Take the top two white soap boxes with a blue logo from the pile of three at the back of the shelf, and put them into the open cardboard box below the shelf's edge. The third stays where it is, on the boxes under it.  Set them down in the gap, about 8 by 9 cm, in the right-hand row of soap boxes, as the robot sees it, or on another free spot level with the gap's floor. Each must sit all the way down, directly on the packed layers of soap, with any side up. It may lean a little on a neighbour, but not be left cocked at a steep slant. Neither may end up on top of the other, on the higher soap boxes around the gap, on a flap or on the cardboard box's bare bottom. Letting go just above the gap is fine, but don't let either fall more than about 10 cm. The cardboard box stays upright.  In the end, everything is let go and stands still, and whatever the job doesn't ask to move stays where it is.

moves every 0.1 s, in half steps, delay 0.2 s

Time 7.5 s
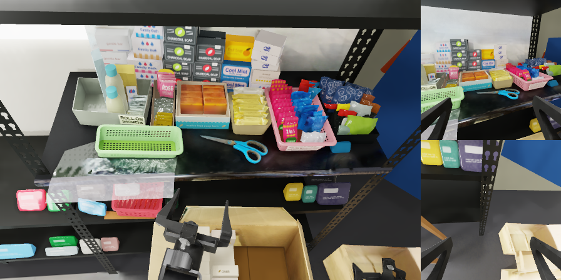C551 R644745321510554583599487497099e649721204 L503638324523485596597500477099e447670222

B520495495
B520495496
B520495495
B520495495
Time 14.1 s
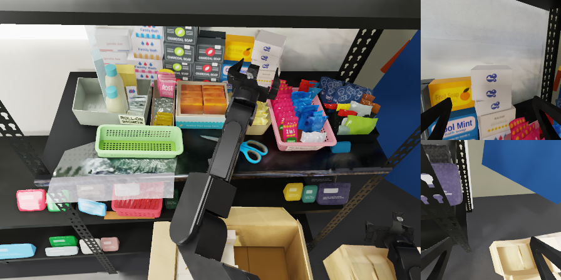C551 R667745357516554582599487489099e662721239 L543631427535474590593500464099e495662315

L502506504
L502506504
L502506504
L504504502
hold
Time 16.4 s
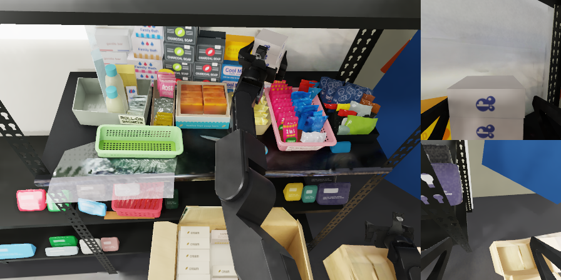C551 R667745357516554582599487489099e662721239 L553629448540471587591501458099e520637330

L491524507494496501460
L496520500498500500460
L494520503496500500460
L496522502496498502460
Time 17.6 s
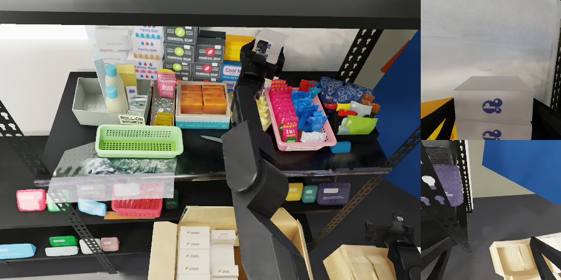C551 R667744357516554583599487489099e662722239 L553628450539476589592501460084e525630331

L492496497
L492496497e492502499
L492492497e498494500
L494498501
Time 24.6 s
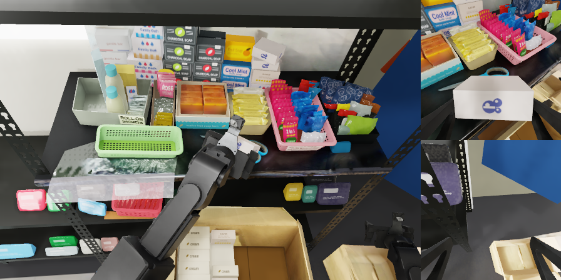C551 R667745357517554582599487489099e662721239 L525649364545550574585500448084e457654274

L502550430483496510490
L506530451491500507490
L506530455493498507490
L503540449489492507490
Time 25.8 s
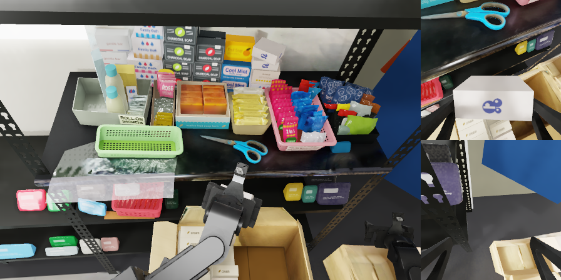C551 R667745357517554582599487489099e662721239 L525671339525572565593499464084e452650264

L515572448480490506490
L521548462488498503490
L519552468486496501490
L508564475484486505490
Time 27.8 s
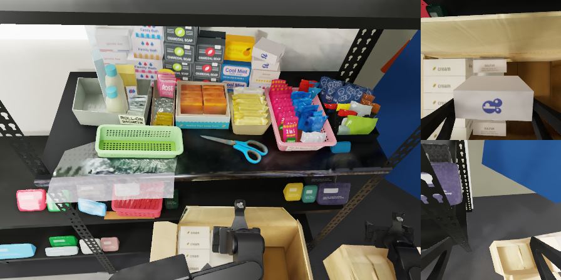C551 R667745357517554582599487489099e662721239 L527713330492590543600508502084e466666285

L500506500e503492512
L500498504
L498496504
L498496504
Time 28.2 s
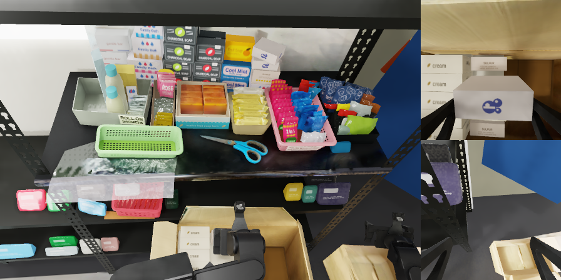C551 R667745357517554582599487489099e662721239 L527716329491591540600508503084e467666287

L498496504
L498496504
L498496504
L498496504
L498496504
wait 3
L502504500
L502510500
L502516498
L505520491
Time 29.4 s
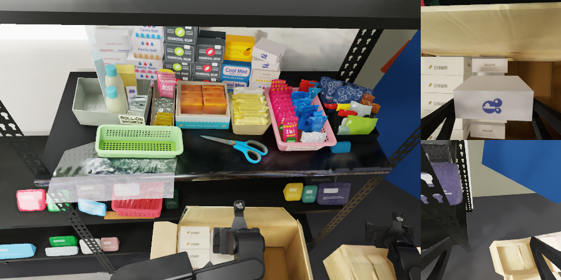C551 R667745357517554582599487489099e662721239 L527715330491591541600508504084e467666287

L507526485
L505528486
L505528487
L503528488
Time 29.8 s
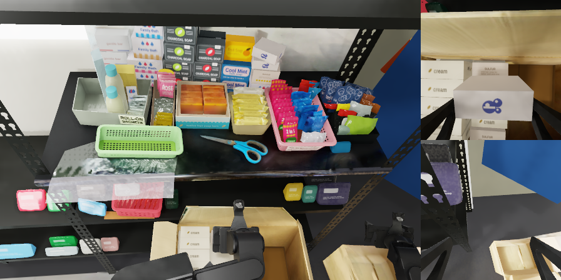C551 R667745357517554582599487489099e662721239 L527717331491590543600508504084e468667287

L505528487
L505528486
L505524486
L505522486
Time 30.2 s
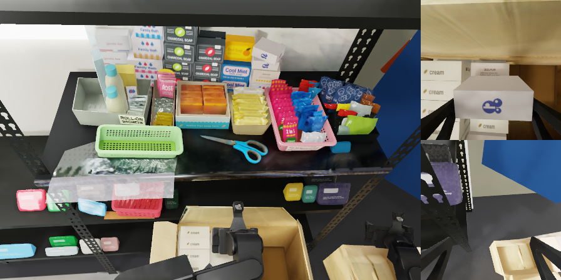C551 R667745357517554582599487489099e662721239 L527720332490590544600508505084e468669285

L503524488
L505528486
L505530486
L505528486
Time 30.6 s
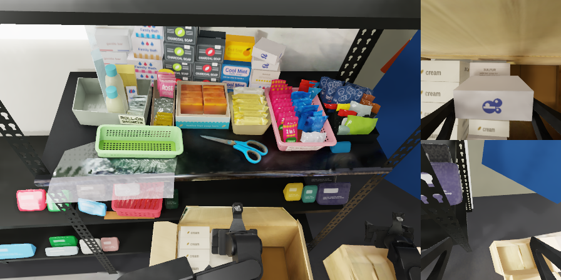C551 R667745357517554582599487489099e662721239 L527722332490590543600508504084e468671284

L505528486
L505524486
L505524486
L504530484494502501490
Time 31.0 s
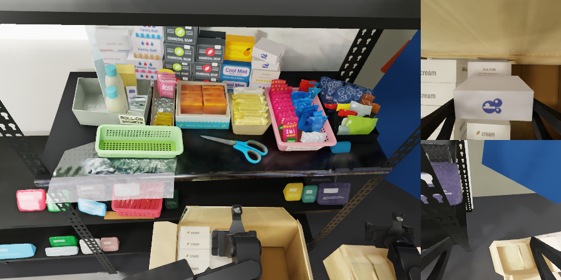C551 R667745357517554582599487489099e662721239 L527725332490589544600508504084e468672283

L504536482492502501490
L500500500500500500490
L500500500
L502504498
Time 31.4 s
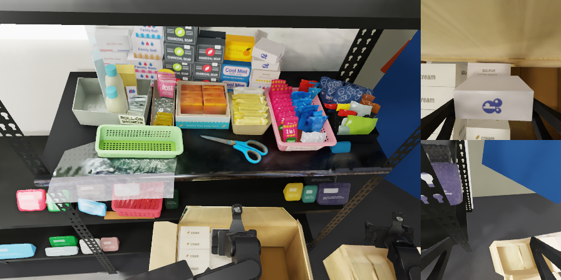C551 R667745357516554582599487489099e662721239 L527725333491588546600508504084e468673283

L502506496
L501506494
L501498492
L501490488
L503488486498504500490
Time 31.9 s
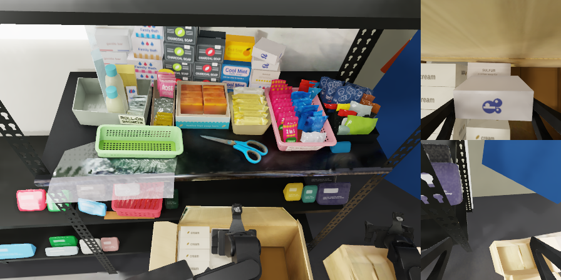C551 R667745357516554582599487489099e662721239 L527725333491589545600508504084e468673283

L506492481496506498490
L506492475492504499490
L506492475492504499490
L508492481494506499490
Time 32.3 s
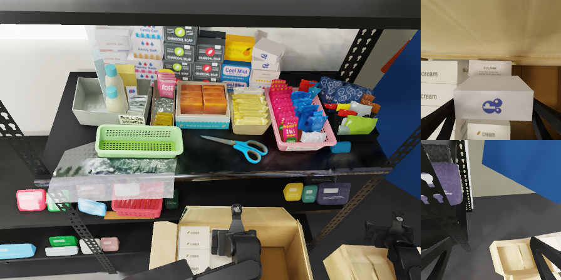C551 R667745357516554582599487489099e662721239 L526724332490590543600508505084e468672283

L505492486496504498490
L503494490
L503496490
L503494490
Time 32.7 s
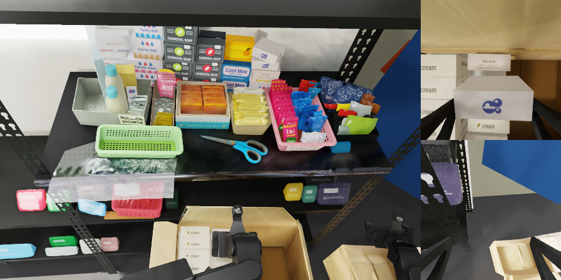C551 R667745357516554582599487489099e662721239 L527724330491591540600508503084e468671284

L503496490
L503496490
L503498492
L501498494
hold
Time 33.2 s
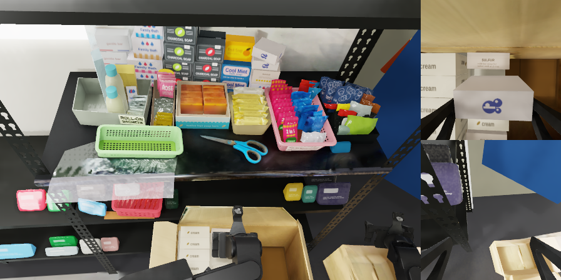C551 R667745357516554582599487489099e662721239 L527723329492591540600508503084e468671284

hold
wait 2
L500506500
L500512500
L500518498
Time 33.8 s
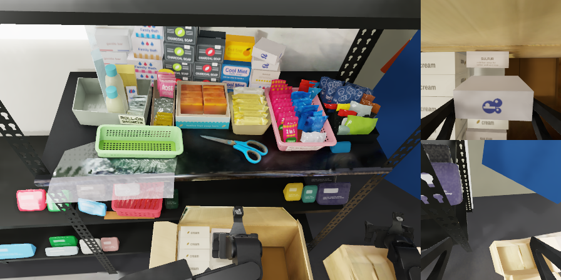C551 R667745357516554582599487489099e662721239 L527723329492591540600508502084e468671284

L500524496
L500524496
L496518500
L498520502
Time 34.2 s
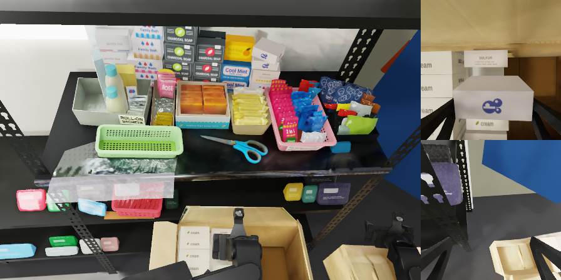C551 R667745357516554582599487489099e662721239 L528725328493591540600508501084e468671283

L500522504
L501524506
L500524504
L499524506
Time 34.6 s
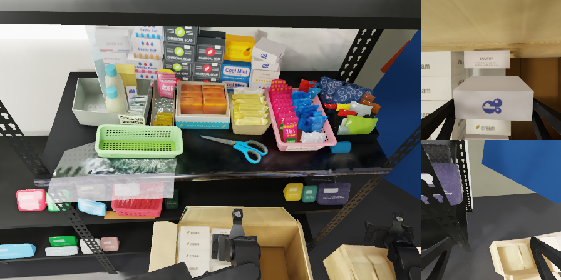C551 R667745357516554582599487489099e662721239 L527727329492591541600508501084e468673282

L500520502e507522487
L500522502e507524487
L502524504
L498524504
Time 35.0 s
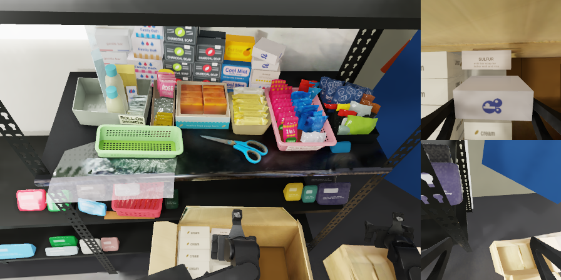C551 R667745357516554582599487489099e662721239 L527729329492591540600508500084e468675281

L499524506
L500524504
L500526502
L500526500
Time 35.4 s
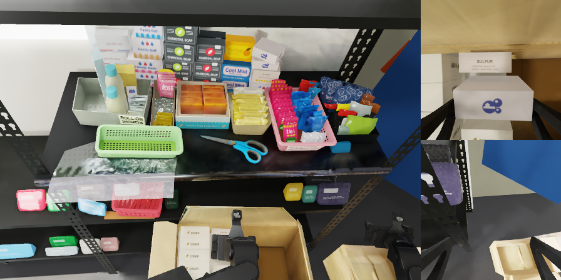C551 R667745357516554582599487489099e662721239 L527732330492591541600508501084e469677280

L500526498
L500524498
L500518500
L500512500
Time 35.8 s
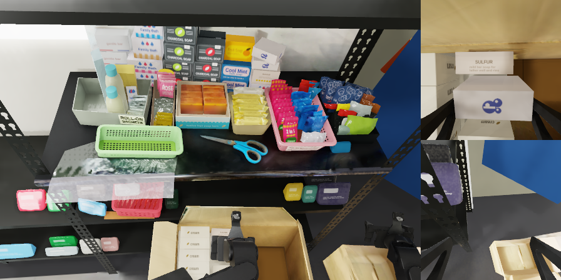C551 R667745357516554582599487489099e662721239 L527734330492591541600508501084e469678279

L500510500
L500510500
L500510500
L500510500
L502508498
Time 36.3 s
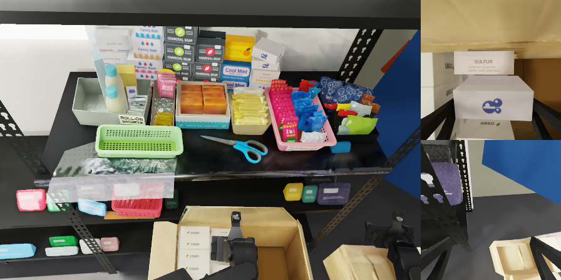C551 R667745357516554582599487489099e662721239 L527735331492591540600508501084e470679279

hold
hold
hold
hold
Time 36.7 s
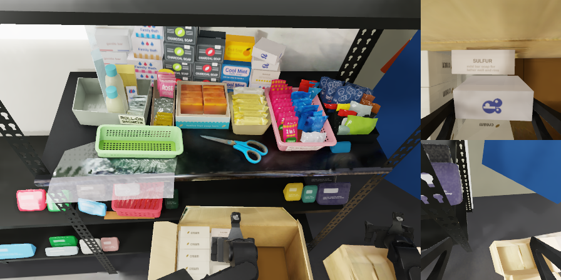C551 R667745357516554582599487489099e662721239 L527736330492591540600508502084e470679279

L500500500500500500514
L500498500500500500510
L500498500500500500509
hold
hold
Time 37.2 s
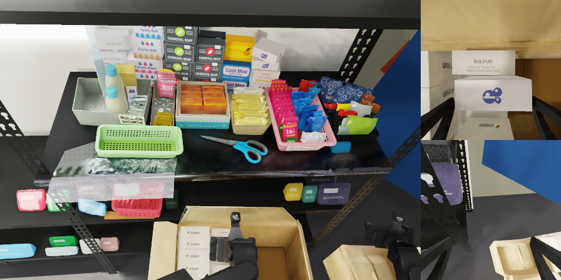C551 R667745357516554582599487489099e662721239 L527737330492591540600508502092e470680279

hold
L500472496
L499446494
L504416500506504497500
L502400502510504495500
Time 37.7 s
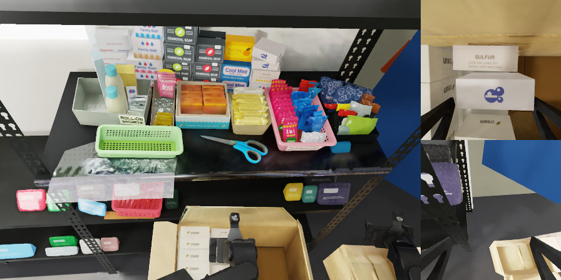C551 R667745357516554582599487489099e662721239 L527736329491593537600508503092e470679279

L503392492511504489500
L507384485513506485500
L503418492509504489500
L502454504508504497500
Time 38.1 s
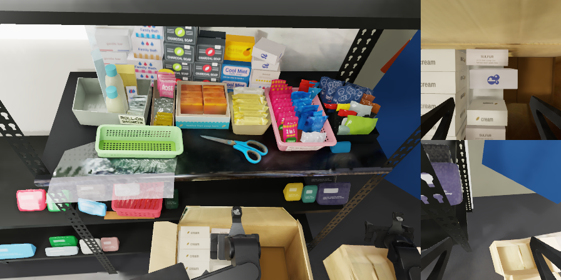C551 R667745357516554582599487489099e662721239 L527720327496592539600503503092e466671281

L502484502
L502486504
L502488502
L502488502
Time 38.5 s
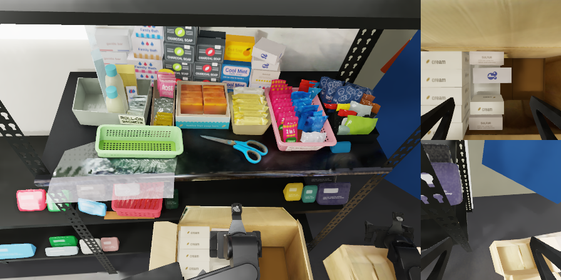C551 R667745357516554582599487489099e662721239 L527713326498591541600501502092e464668280

L502490500
L502494500
L500496500
hold
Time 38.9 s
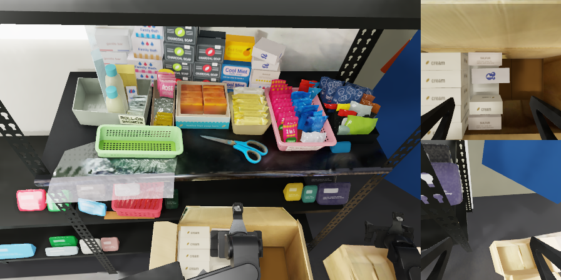C551 R667745357516554582599487489099e662721239 L528712327499591542600500501092e464667280

hold
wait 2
L496450500510514497508
L494404501518528496508
L485372507526528496505
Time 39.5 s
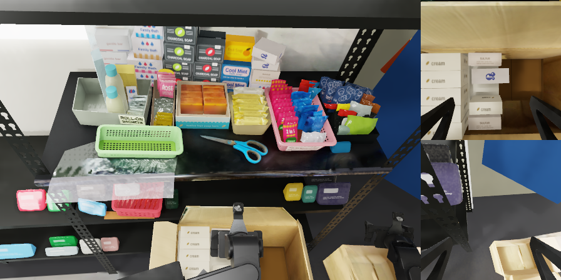C551 R667745357517554582599487489099e662721239 L528711326501590543600500498094e463666279

L491374511526530496500
L493376533529528493500
L486378547529524491500
L482386568531518491500
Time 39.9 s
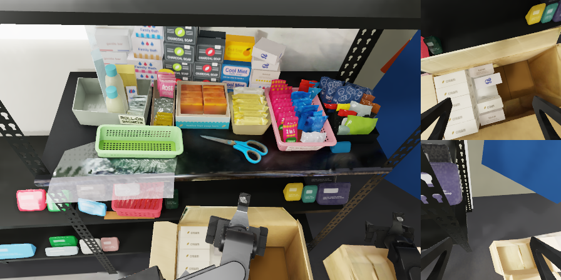C551 R667745357517554582599487489099e662721239 L528690328515583553597498475099e455653270

L474394587531514491500
L475406597525510488500
L470410603525506488500
L472414607527506483500
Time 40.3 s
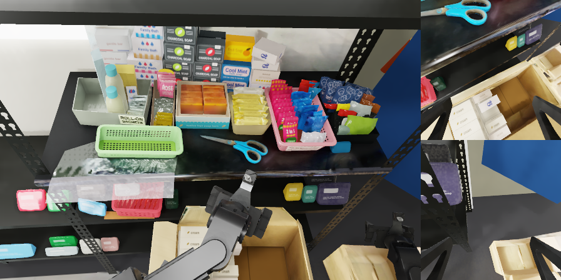C551 R667745357517554582599487489099e662721239 L529668338533570564589499455099e451643263

L478420609524508482500
L474428613526504479500
L471428617530500477500
L468450603524496482500
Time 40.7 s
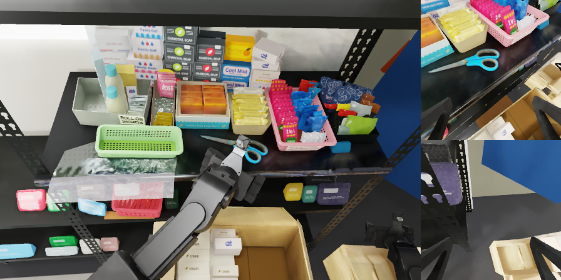C551 R667745357517554582599487489099e662721239 L527652356545553572584502446099e453645267

L468462591520494482500
L473470581518496482500
L471474581520494482500
L470478583522490482500
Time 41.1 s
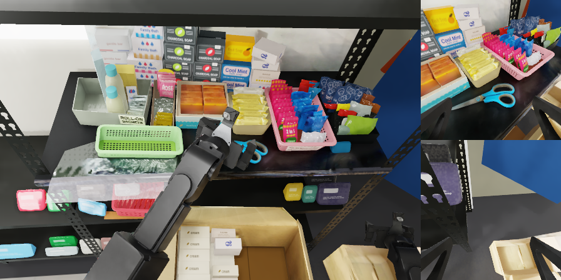C551 R667745357517554582599487489099e662721239 L524641373551533579583503445099e456651275

L473488571516490482500
L473490571518490482500
L469486575522490482500
L472494565514492483500
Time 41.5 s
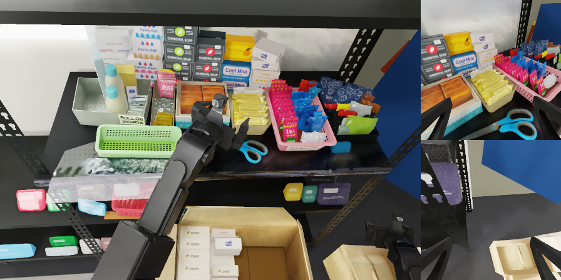C551 R667745357517554582599487489099e662721239 L520637386551514585586504448099e461656281

L472498569514490483500
L473494573520488482500
L476498571516490482500
L486508562509494487500
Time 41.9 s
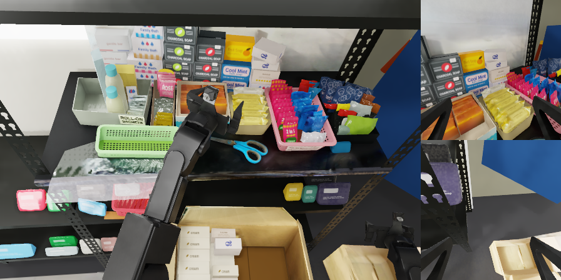C551 R667745357517554582599487489099e662721239 L517633398547495588588504453099e465660288

L489508553505496491500
L496510547503496494500
L500516540499498494500
L501516532497498494500
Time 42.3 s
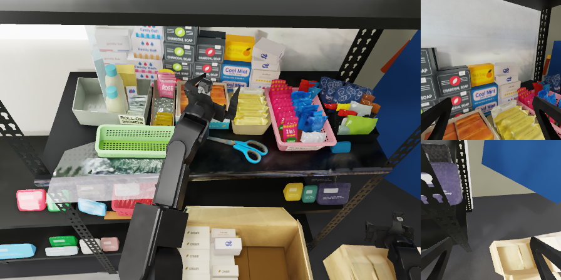C551 R667745357517554582599487489099e662721239 L515631408544482588590503456099e471662295

L497512528500498496500
L500510524
L498512524500498496500
L502512524
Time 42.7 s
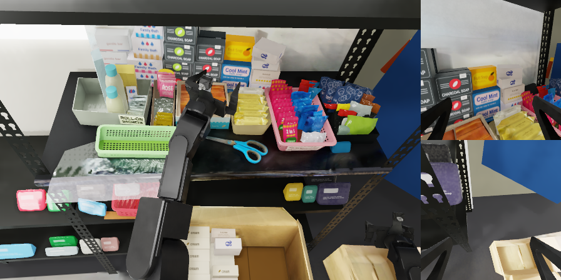C551 R667745357517554582599487489099e662721239 L516632412543480588590502456099e474662298

L504514524500498496500
L502512518
L499512512
L499510508
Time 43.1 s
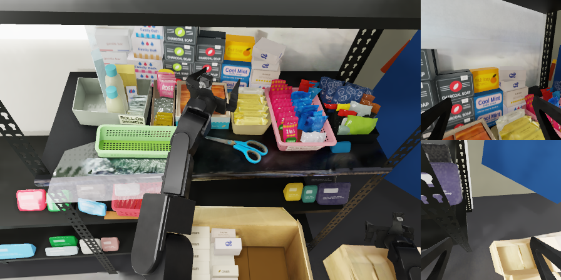C551 R667745357517554582599487489099e662721239 L516632415542478588590502457099e476662300

L499510508
L501508506
L501510506
L503506506
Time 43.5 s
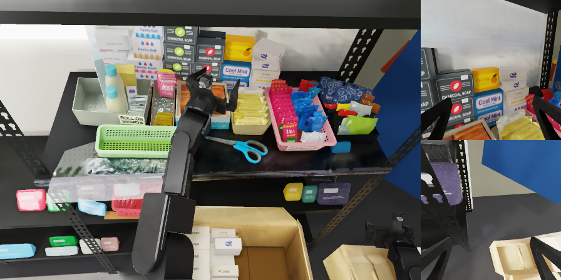C551 R667745357517554582599487489099e662721239 L516632416542478588591501458099e476662301

L500506504
hold
hold
hold
